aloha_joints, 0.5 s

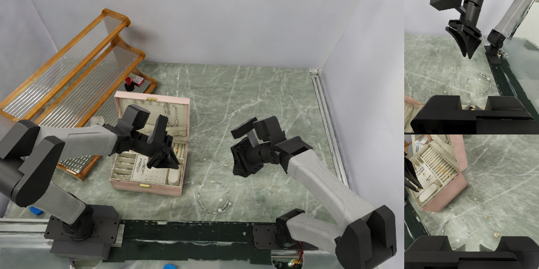R joints 26 62 45 -43 -21 -7, 181 -153 104, 26 53 -81, 66 -71 -25, 28. L joints -28 86 35 -2 57 41, 185 48 125, -15 -89 -44, -99 11 11, 10. Camera -183 -2 922, 52 -3 -85, 1 -100 4
[-0.483, 1.502, 0.605, -0.033, 0.990, 0.722, 0.13, 0.453, 1.090, 0.789, -0.747, -0.374, -0.124, 0.38]

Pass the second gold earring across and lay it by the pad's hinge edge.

[-0.305, 1.513, 0.742, -0.495, 0.944, 1.174, 0.08, 0.478, 1.351, 0.954, -0.859, -0.119, 0.165, 0.37]
